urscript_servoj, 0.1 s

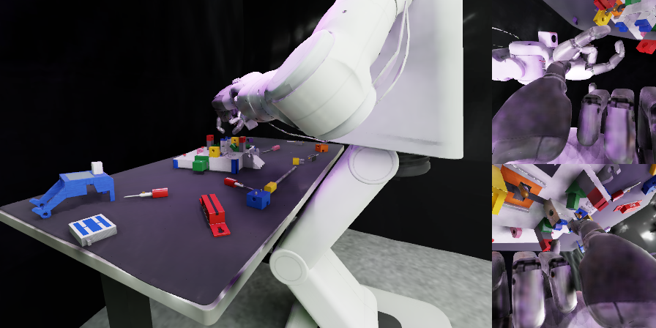R joints 90 -36 -23 91 -76 -9 -12, 471 -4 117, -7 50 -86, -99 -17 -2, 31, tips -40 -75 199, -36 -112 198, -18 -75 99, 1 -78 90, 19 -87 80. L joints 22 -47 47 118 -108 -13 -23, 425 31 200, 34 -78 -52, 94 27 20, 49, tips -49 68 199, -47 126 200, -17 75 101, 3 76 93, 21 82 84. Camera -30 775 243, 47 -85 -26, -88 -48 0
servoj([1.5793, -0.6207, -0.4055, 1.5797, -1.3224, -0.1587, -0.2170]) # right
rq_move(172) # right
set_thumb([-0.040, -0.075, 0.199]) # right
set_index([-0.036, -0.112, 0.198]) # right
set_middle([-0.018, -0.075, 0.099]) # right
set_ring([0.001, -0.078, 0.090]) # right
set_little([0.019, -0.087, 0.080]) # right
servoj([0.3798, -0.8160, 0.8129, 2.0511, -1.8835, -0.2194, -0.4073]) # left
rq_move(123) # left
set_thumb([-0.049, 0.068, 0.199]) # left
set_index([-0.047, 0.126, 0.200]) # left
set_middle([-0.017, 0.075, 0.101]) # left
set_ring([0.003, 0.076, 0.093]) # left
set_little([0.021, 0.082, 0.084]) # left

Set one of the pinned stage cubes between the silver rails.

rq_move(164) # right
set_thumb([-0.039, -0.075, 0.199]) # right
servoj([0.5044, -0.9819, 0.6585, 2.0503, -1.7554, -0.3421, -0.4088]) # left
rq_move(118) # left
set_thumb([-0.048, 0.069, 0.199]) # left
